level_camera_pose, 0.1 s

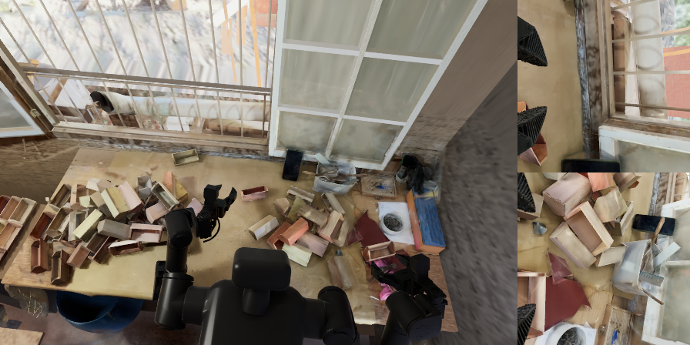R 482 1083 382, -23 59 78, 96 2 27, 95. L -105 1094 676, 24 40 89, 97 -3 -25, 47. Camera 1272, 2 82 57, 100 -3 0
R621771345477559578596502527095 L474773419524540589597497475047

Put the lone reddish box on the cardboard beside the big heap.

L478779422518562576598492484046
